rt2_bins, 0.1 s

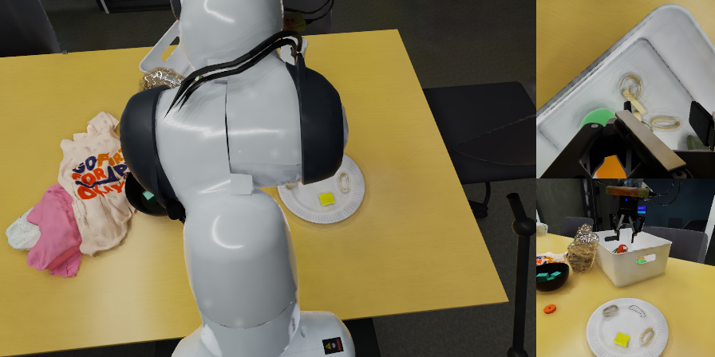R 620 -94 185, -16 4 -99, -24 97 7, 57. Camera -7 -8 820, 47 -9 -88, -19 -98 0

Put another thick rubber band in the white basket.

0 109 120 126 132 124 107 135
